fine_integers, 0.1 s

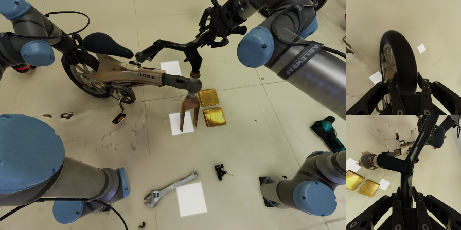R 589 -46 403, 24 49 -84, 65 56 52, 36. L 646 516 259, 32 -3 -95, 87 -37 31, 57. Camera 104 81 814, 37 -2 -93, -2 -100 1
58908,-4597,40300,11511,27460,8832,3627,64616,51572,25870,24166,16194,3697,5726

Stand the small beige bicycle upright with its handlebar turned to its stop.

57541,-3584,41024,10741,27533,9067,0,63816,51842,26152,23897,16017,3981,1677
